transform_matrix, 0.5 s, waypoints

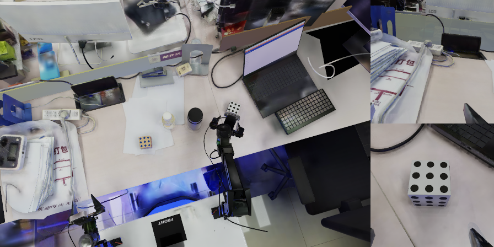R 416 -445 85, 61 -47 -64, -61 -80 0, 88. L 247 318 150, 99 8 -9, 9 -99 6, 88. Camera 206 -150 1444, 19 -6 -98, -29 -96 0
right matrix: 0.505 -0.606 0.614 0.416 -0.387 -0.796 -0.466 -0.445 0.771 -0.002 -0.637 0.085; gripper: 0.088
left matrix: 0.083 0.087 0.993 0.247 0.067 -0.994 0.082 0.318 0.994 0.059 -0.089 0.150; gripper: 0.088

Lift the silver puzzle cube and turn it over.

right matrix: 0.510 -0.644 0.571 0.463 -0.416 -0.765 -0.492 -0.490 0.753 0.013 -0.657 0.046
